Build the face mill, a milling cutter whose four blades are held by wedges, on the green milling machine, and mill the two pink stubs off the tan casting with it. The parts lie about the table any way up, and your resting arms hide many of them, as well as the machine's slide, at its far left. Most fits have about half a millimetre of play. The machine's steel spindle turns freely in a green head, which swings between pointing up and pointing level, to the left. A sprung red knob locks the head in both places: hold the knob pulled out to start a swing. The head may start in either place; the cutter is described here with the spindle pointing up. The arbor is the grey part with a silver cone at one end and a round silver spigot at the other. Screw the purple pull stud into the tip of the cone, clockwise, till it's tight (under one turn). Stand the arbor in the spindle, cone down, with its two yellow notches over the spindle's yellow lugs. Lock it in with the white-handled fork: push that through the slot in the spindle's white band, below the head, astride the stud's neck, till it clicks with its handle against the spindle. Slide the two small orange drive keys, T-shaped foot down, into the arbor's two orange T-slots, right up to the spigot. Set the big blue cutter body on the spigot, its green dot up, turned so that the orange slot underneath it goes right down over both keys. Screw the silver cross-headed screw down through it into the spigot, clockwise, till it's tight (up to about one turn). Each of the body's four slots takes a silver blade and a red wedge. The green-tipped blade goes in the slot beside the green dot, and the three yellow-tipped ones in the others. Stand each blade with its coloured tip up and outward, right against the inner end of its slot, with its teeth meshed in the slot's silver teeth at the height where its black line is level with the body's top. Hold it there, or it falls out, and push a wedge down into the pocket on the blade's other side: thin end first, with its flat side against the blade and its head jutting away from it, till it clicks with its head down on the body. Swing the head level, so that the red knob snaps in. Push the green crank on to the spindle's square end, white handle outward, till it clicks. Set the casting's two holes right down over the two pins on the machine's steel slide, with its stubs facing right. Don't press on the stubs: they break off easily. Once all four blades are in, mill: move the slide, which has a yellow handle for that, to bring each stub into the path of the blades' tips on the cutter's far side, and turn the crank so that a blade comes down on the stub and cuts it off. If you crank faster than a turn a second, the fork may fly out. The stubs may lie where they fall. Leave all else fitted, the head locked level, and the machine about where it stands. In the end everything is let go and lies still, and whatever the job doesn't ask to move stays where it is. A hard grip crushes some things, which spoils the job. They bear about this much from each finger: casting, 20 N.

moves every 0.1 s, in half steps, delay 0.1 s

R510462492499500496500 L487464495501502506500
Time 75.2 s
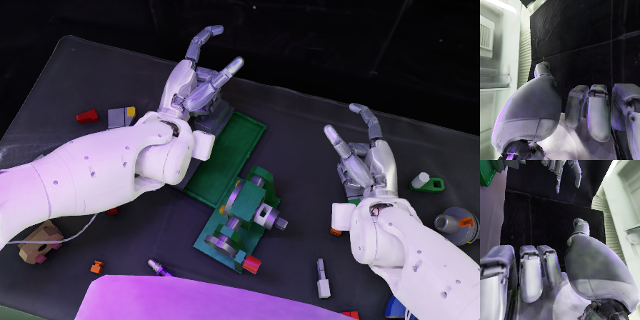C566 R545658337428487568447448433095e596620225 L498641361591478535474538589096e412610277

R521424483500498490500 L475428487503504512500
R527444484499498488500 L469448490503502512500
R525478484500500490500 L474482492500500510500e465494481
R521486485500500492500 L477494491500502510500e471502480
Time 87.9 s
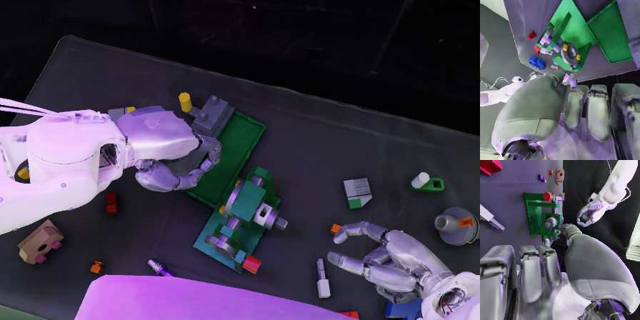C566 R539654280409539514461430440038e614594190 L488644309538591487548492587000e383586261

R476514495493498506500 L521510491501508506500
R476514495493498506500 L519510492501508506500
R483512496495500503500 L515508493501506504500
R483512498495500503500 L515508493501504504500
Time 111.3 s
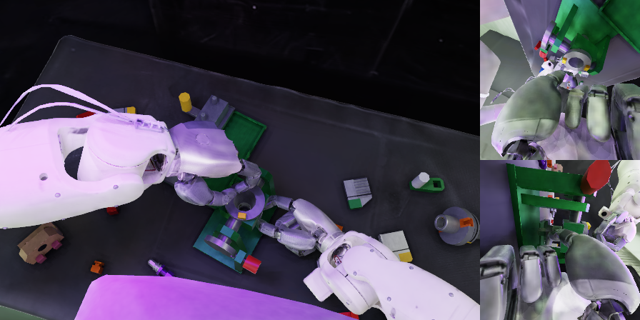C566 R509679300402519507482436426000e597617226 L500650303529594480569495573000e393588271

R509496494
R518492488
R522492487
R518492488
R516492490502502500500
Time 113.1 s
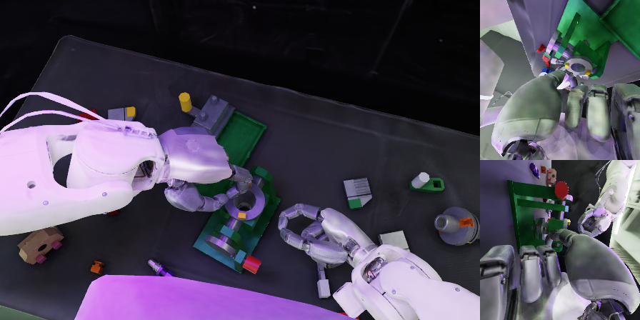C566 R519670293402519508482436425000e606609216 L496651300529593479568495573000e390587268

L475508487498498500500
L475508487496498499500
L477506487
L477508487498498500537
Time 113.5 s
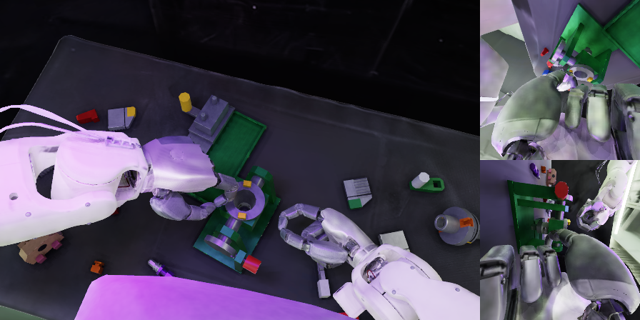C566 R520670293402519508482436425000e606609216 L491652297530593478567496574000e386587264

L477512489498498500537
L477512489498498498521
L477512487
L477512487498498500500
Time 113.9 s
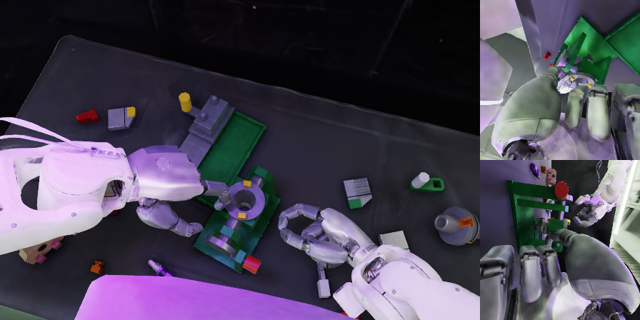C566 R520670293402519508482436425000e606609216 L486655294531592477566497575035e383587260

L479512488498496500500
L479512488
L477512489498498498500
L479516488
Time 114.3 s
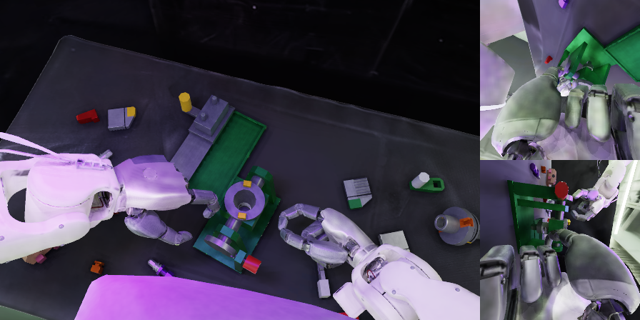C566 R520670293402519508482436425000e606609216 L482657292532592476565497576035e380587257

L481518488498498500500
L481518488
L481518490498498498500
L481518490
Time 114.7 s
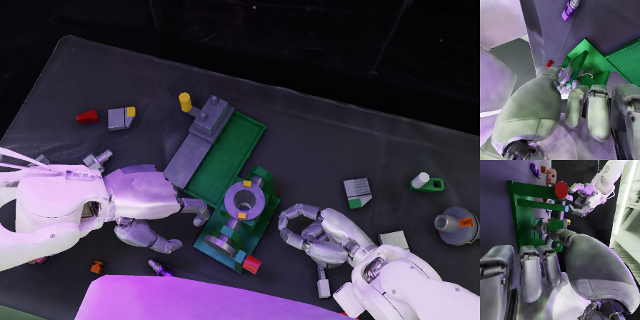C566 R520670293402519508482436425000e606609216 L477661289532591475564498577035e378587254

L479518490
L479518490498498500500
L481518490
L483520489498498500500
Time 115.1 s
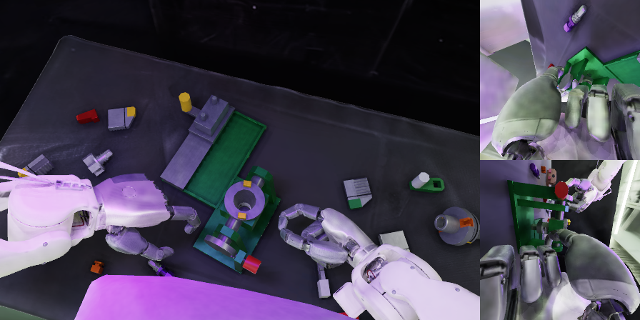C566 R520670293402519508482436425000e606609216 L473665287533591474563499578035e377587251

L483520489
L483520489498498498500
L483520489
L483522489
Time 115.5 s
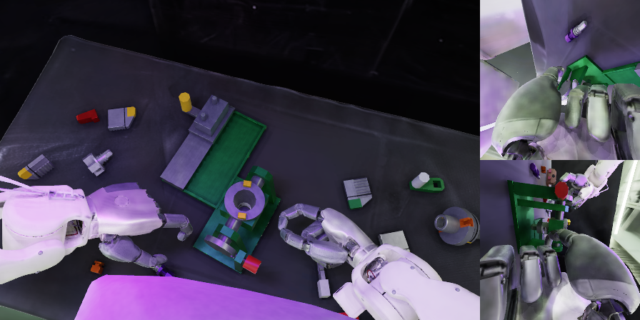C566 R520670293402519508482436425000e606609216 L470669285534590474562500579035e376587249

L482522492498498500500
L484520491
L486518491
L490512494
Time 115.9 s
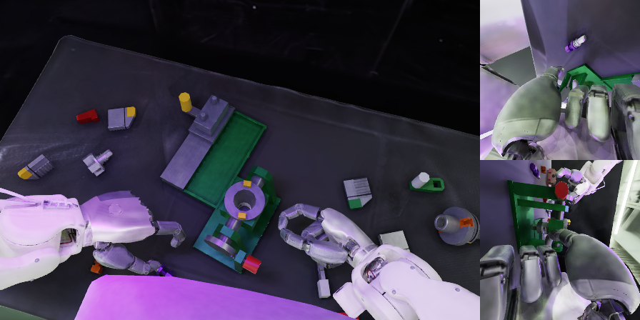C566 R520670293402519508482436425000e606609216 L467673283534590473561501579035e376587249

L492512494498498498500
L494516493
L494518493
L496516493
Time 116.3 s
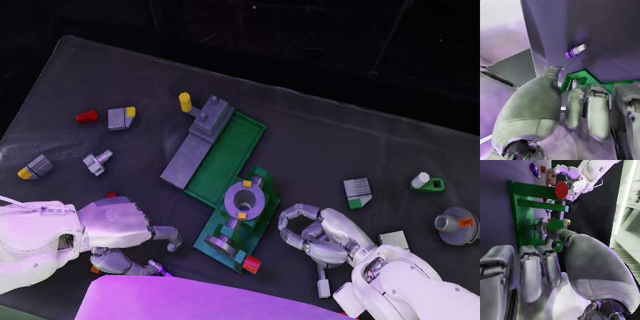C566 R520670293402519508482436425000e606609216 L465676282535590473560501580035e376588248

L497514495
L497512497
L497512497
L497510497
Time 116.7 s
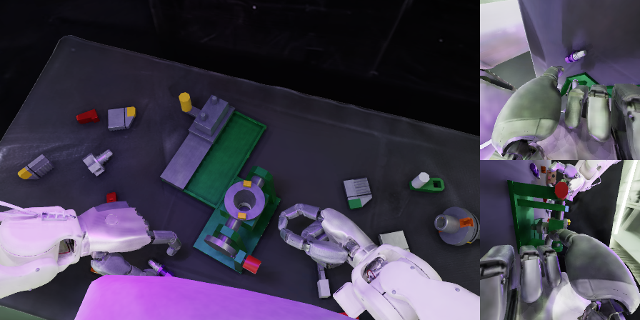C566 R520670293402519508482436425000e606609216 L464679281535590472560501580035e376589249

L497508497
L497508497
L497508497498498500500
L498508498
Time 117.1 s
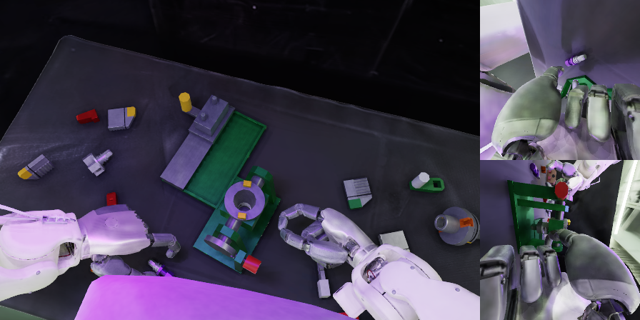C566 R520670293402519508482436425000e606609216 L464681280535589472560501580035e376589249

L498506498
L497506497
L498508498
L498508498
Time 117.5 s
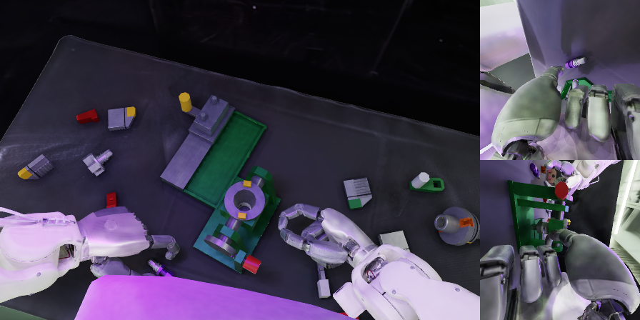C566 R520670293402519508482436425000e606609216 L463682279535589472560502580035e376590250

L497506497
L498506498
L498506498
L499506496
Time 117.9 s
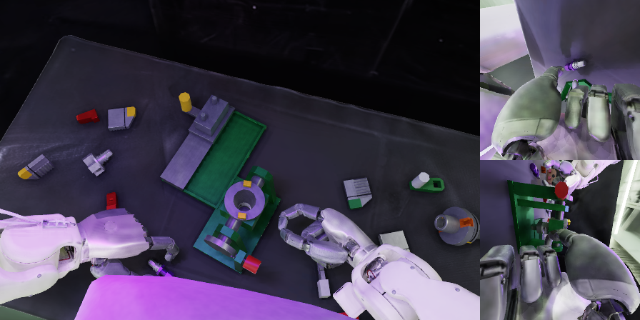C566 R520670293402519508482436425000e606609216 L463684279535589472560502580035e377590250

L500506498
L498504500
hold
hold
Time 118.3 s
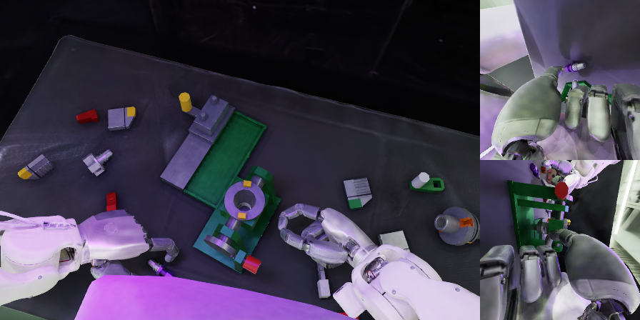C566 R520670293402519508482436425000e606609216 L463684279535589472560502580035e377590250

hold
L503506495500500500492
L507510494500500500492
L509510494
L507510494
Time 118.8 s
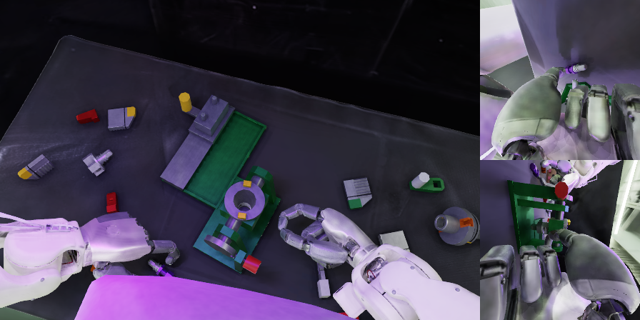C566 R520670293402519508482436425000e606609216 L464686278535589472560502580029e377591251

L505508497
L505508497498500498500
L505508497
L505506495
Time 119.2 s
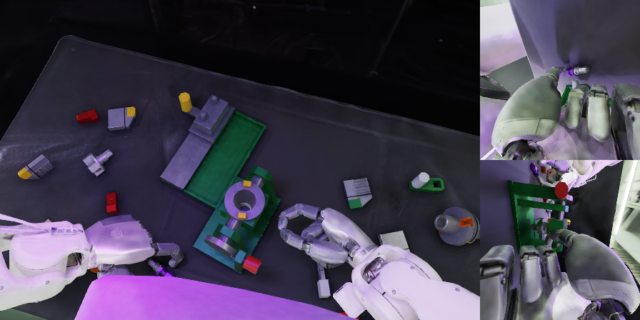C566 R520670293402519508482436425000e606609216 L465687277535589471560502580029e378592252

L505504497
L503504497
L502506498
L502506500
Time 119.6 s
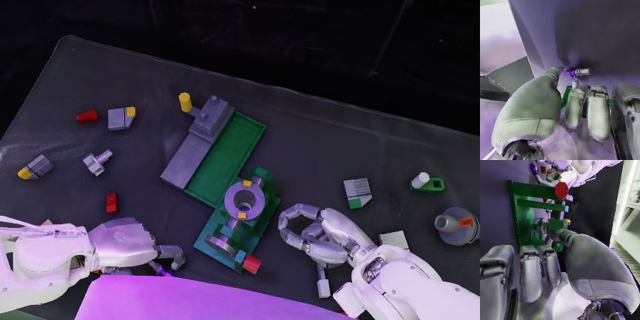C566 R520670293402519508482436425000e606609216 L466689276536589471560502580029e379593253

L502506500
L502506500
L503506497
L503506497
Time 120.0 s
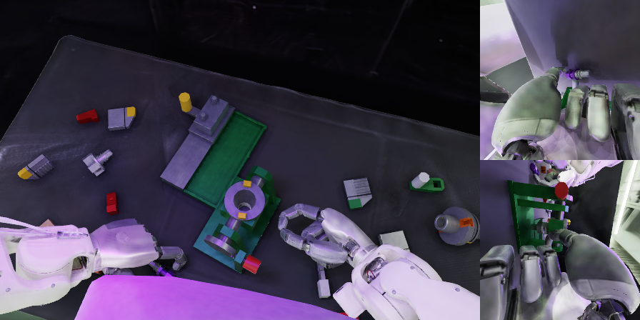C566 R520670293402519508482436425000e606609216 L466690276536589471560502580029e379594254

L502508500
L502508500
L502504498
hold
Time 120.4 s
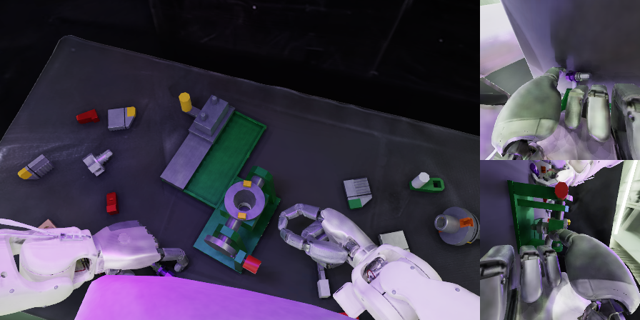C566 R520670293402519508482436425000e606609216 L467691275536589471560502580029e380595255

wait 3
L500502500
hold
L500502500
L500504500
L500504500
L500500500
hold
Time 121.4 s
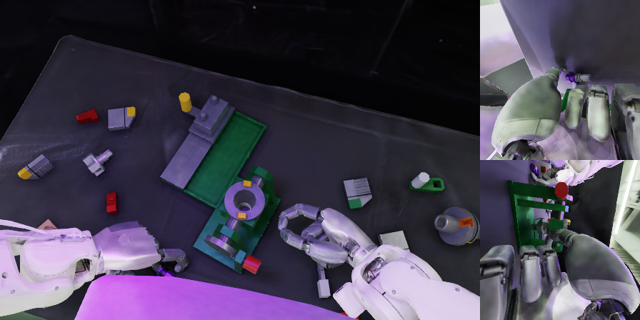C566 R520670293402519508482436425000e606609216 L467692275536589471560502580029e380595255

L498500500
hold
L500498500500500500472
L502498500500500500472
L500498500500500500488
L500498500500500500488
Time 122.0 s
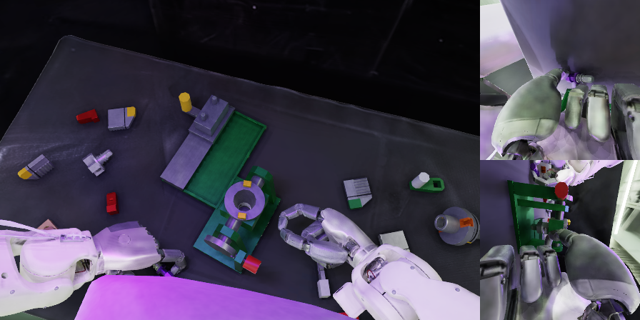C566 R520670293402519508482436425000e606609216 L467692275536589471560502580015e380595255

L500500500500500500488
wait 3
R492462512513504503500 L503456505497500495490
R484424522528508506500 L508412510494500491490
R485414526532510507531 L514412528490496482490
R485416526533510509531 L520424536484494473490
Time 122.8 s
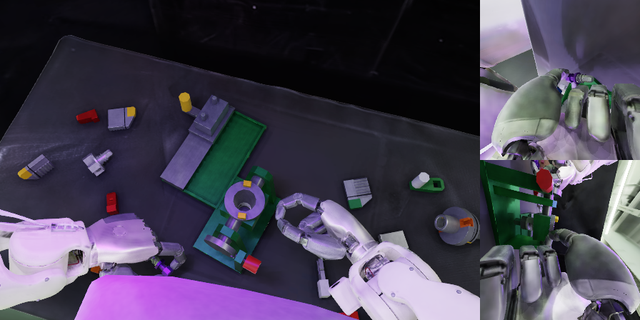C566 R517660296402515514480446418006e606609216 L468680277541585468560502580015e377591251

R485420526533510509517 L522432536481496469490
R483424524530510508500 L522436536481496469490
R483432524530510508500 L524438536481496471490
R483440524532510507500 L526440535481496471490
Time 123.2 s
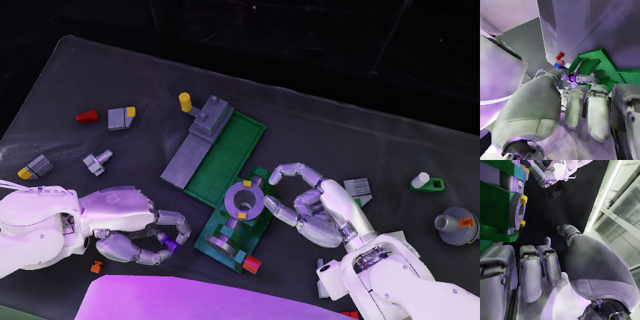C566 R515645301403505523477463410028e606609216 L472667284558571460557500582015e377590251

R483450524532510507500 L526440535481494471490
R481456525531510510500 L524440536481496471490
R485472518522506507500 L518458525487498478490
R490484510513504503500 L511474514491498488490
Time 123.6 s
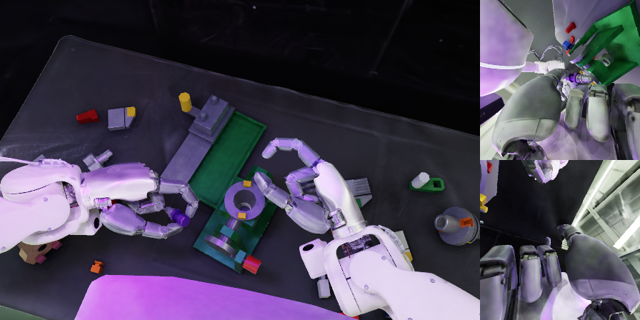C566 R511633307405493530471485406028e603613220 L478654292573550453554500584015e380591255

R492488510511504502500 L509478512492498490490
R492488508513504503500e485526499 L509478512493498489490
R492486508513504503500e485530497 L511478512493498489490
R495492507507502503500 L508484510494500491490
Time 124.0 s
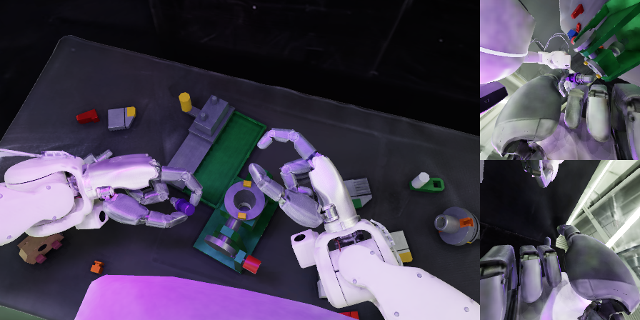C566 R509629309406487532468494405028e600617222 L480648296578539452552500585015e381592257

R490490508507502503500 L506484509494500491490
R482488510509504502500 L508478510493498489490
R480488513511504502500 L509478512493498489490
R480488513509502502500e476532503 L509478512493498489490e502516500
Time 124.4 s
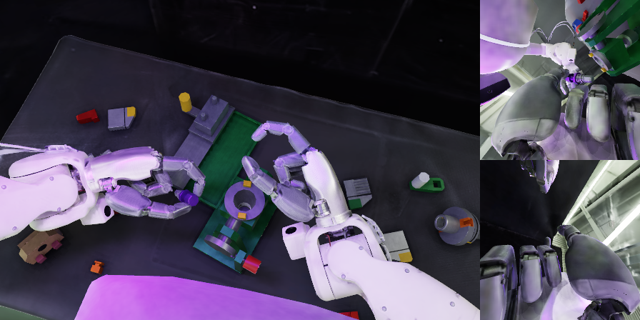C566 R506627311407483534466500406028e597620224 L482644298582531451551501586015e382593258

R480486511509502502500e475534499 L511478512493498489490e502520498
R483494508507502503500 L506486509492500492490
R493496506 L506484509494500491490
L508482510493498489490
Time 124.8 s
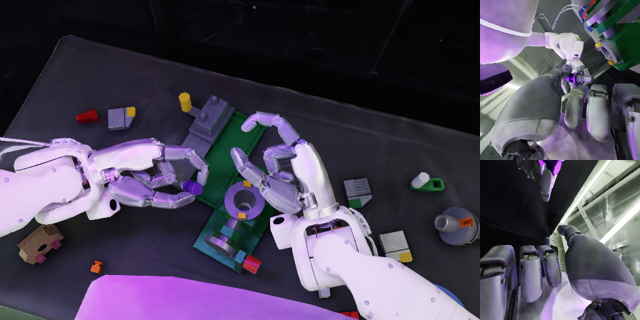C566 R503625313408480534465505407028e592625225 L484640301584522450551501586015e382596258

Re495514489 L509480512492498490490
Re495518487 L509480512492498490490
L509478512493498489490
L508484508494500491490
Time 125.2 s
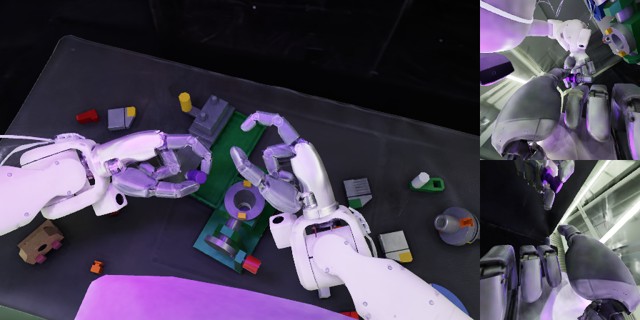C566 R503625313408480534465505407028e592626224 L486635304586513451549501587015e383600257

L508484508494500491490
L508480510493498489490
Re493518485 L509478512493498489490
Re493518485 L509478512492498490490
